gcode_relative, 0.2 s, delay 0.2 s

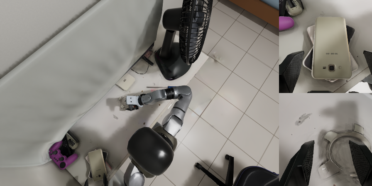R 255 -85 52, 55 57 -61, 72 -70 -1, 46. L 113 288 107, 67 -42 -61, -53 -85 1, 82. Camera 86 -10 884, 18 -21 -96, -76 -65 0

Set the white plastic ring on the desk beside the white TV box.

T1 G91 G1 X2.1 Y0.3 Z12.2 A0.6 B-0.6 C0.0 S82.2
T2 G91 G1 X0.0 Y0.0 Z0.0 A0.0 B0.0 C0.0 S82.2
